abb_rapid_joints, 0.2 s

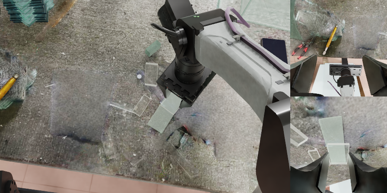R joints 27 104 72 -56 9 58, 275 -84 47, 10 -12 -99, -52 -85 6, 36. L joints 12 86 110 -88 4 10, 272 278 296, 43 1 -90, 1 -100 -1, 87. Camera 1 2 699, 38 -2 -93, 13 -99 8
T_ROB_R: MoveAbsJ [26.9,103.8,71.6,-56.3,8.9,58.4], vmax, fine, tool0;
T_ROB_R: g_MoveTo 36.2;
T_ROB_L: MoveAbsJ [11.6,86.1,109.5,-88.2,4.3,9.9], vmax, fine, tool0;
T_ROB_L: g_MoveTo 87.0;

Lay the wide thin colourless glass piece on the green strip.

T_ROB_R: MoveAbsJ [28.1,100.6,68.0,-52.0,7.7,52.8], vmax, fine, tool0;
T_ROB_R: g_MoveTo 25.1;
